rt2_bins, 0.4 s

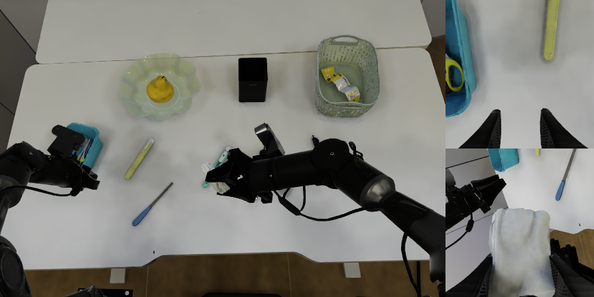R 233 48 227, 1 88 -48, -30 -46 -84, 37. L 281 362 107, 25 -14 -96, -36 -93 4, 28. Camera 8 1 887, 41 6 -91, 4 -100 -5

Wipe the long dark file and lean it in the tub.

0 128 128 128 128 128 128 255 102 91 118 125 114 106 182
